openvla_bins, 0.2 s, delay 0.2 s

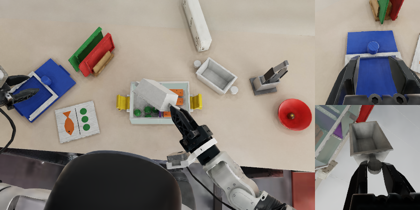R 41 11 577, -56 -78 27, -48 4 -88, 20. L -334 -54 676, 60 -35 72, 68 70 -23, 41. Camera 682, 0 -30 -95

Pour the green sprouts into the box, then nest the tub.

129 126 128 122 126 129 0 128 128 128 128 128 128 132
